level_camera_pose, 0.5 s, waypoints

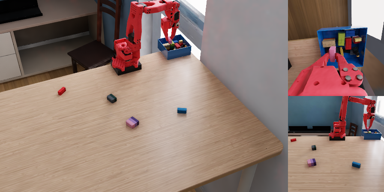R 110 787 1306, 1 100 0, 95 -1 31, 11. Camera 857, 0 64 77, 100 0 0
R527697576501600500595499531011

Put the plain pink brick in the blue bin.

R526697579501600500594500534000
